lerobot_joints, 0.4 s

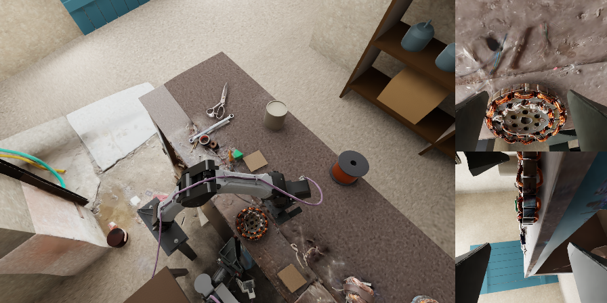R joints 92 138 41 76 80 108, 152 70 10, 98 19 -7, -5 -7 -100, 86. L joints -36 121 95 -50 -3 -22, 346 56 53, 23 -9 -97, -24 -97 3, 87. Camera 33 -31 972, 34 38 -86, 74 -67 0
{"right_j1.pos": 91.6, "right_j2.pos": 138.3, "right_j3.pos": 41.0, "right_j4.pos": 75.6, "right_j5.pos": 79.9, "right_j6.pos": 108.0, "right_grip.pos": 99, "left_j1.pos": -35.7, "left_j2.pos": 121.4, "left_j3.pos": 95.3, "left_j4.pos": -50.4, "left_j5.pos": -3.4, "left_j6.pos": -22.1, "left_grip.pos": 100}

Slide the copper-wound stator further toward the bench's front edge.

{"right_j1.pos": 92.2, "right_j2.pos": 139.4, "right_j3.pos": 41.6, "right_j4.pos": 76.2, "right_j5.pos": 82.2, "right_j6.pos": 107.2, "right_grip.pos": 100, "left_j1.pos": -35.7, "left_j2.pos": 121.4, "left_j3.pos": 95.3, "left_j4.pos": -50.3, "left_j5.pos": -3.4, "left_j6.pos": -22.1, "left_grip.pos": 100}
